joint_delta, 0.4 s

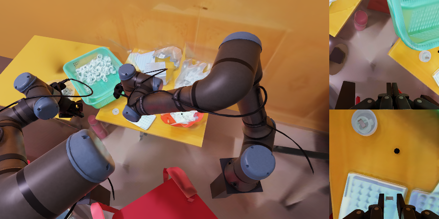R joints -26 -119 -101 -52 91 -6, 382 97 25, 0 0 -100, 94 -34 0, 23. L joints -53 -62 -142 -72 74 18, 310 360 125, 10 -29 -95, 32 -90 30, 4. Camera -193 -28 964, 52 -2 -86, -6 -100 -1

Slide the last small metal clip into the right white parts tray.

R501498502502500501499 L500500500500500500501
